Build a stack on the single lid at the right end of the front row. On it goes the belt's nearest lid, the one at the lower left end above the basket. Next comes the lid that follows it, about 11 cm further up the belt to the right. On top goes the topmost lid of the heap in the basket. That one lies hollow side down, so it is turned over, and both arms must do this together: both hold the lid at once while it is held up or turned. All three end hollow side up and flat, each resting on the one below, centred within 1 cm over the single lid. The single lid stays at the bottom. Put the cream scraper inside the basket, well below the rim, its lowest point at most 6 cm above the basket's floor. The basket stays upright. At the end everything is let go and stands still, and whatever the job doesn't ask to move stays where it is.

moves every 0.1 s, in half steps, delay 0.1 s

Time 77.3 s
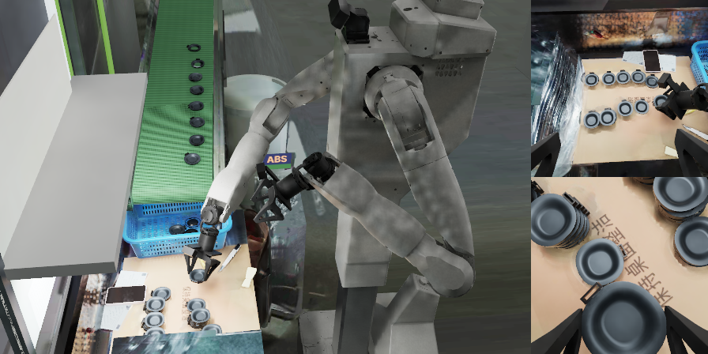C535 R443839588474584453415503553063e510745696 L492740555421561494493501600089e619758513 E494561

R501506480
R497506482
R499508484
R501508482
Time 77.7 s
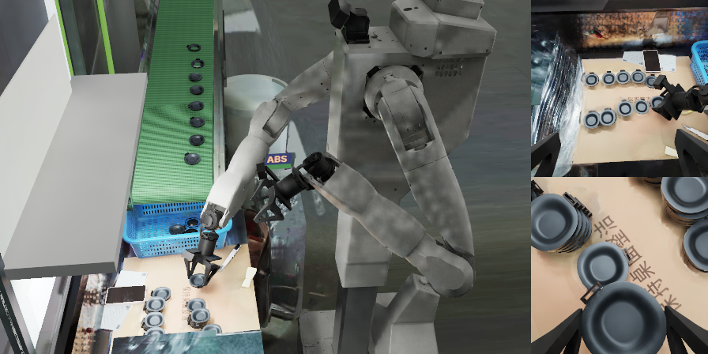C535 R442841586474584453415503553063e510746692 L492740555421561494493501600089e619758513 E494561

R503504486e509510486
R506500490e510508492
R510500494
R506498496
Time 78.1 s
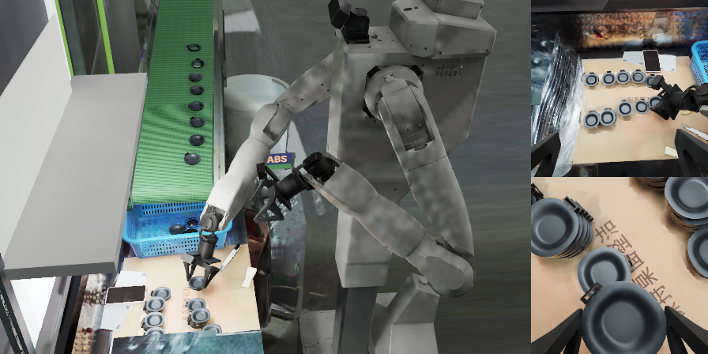C535 R442842585474584452415503552063e511747691 L492740555421561494493501600089e619758513 E494561

R502496496
R502496496
R504496496
R504496496
R502498496
hold
R500496498
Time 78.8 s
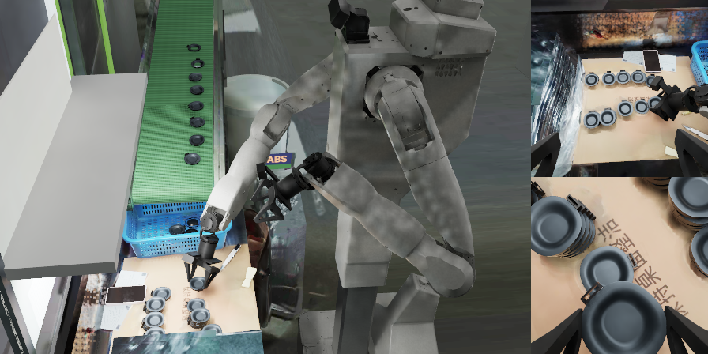C535 R443842584474584452415503552063e511747690 L492740555421561494493501600089e619758513 E494561

hold
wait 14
R497514482
R495530468
R498532456
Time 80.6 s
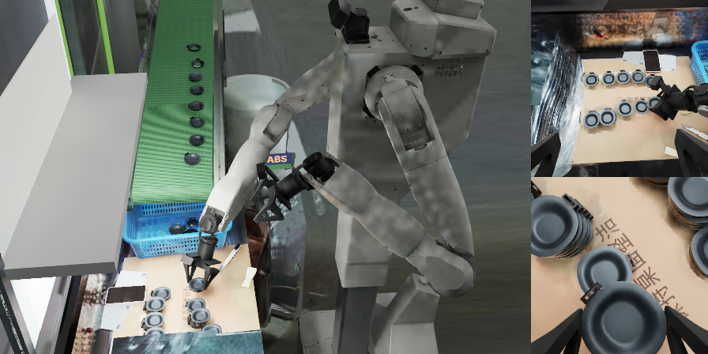C535 R440845584473584454415502553063e511748687 L492740555421561494493501600089e619758513 E494561

R510516462
R509512470
R501514478
R495518486
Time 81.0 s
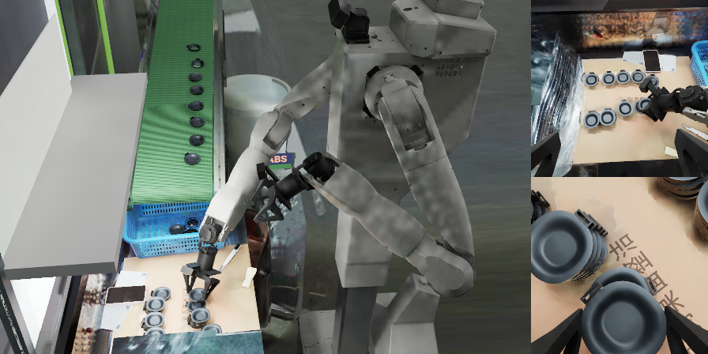C535 R441848576474584452415504552063e512749679 L492740555421561494493501600089e619758513 E494561

R501516486
R503512484
R503508480
R503508480
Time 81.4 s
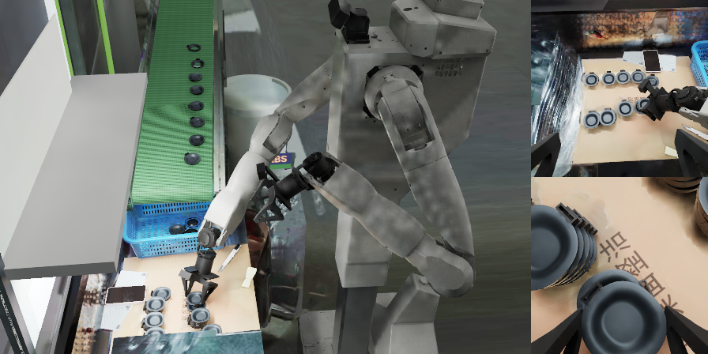C535 R441852575474584453415504552063e512750674 L492740555421561494493501600089e619758513 E494561

R501508484e511506475
R504506490e511506481
R508506494
R504500496
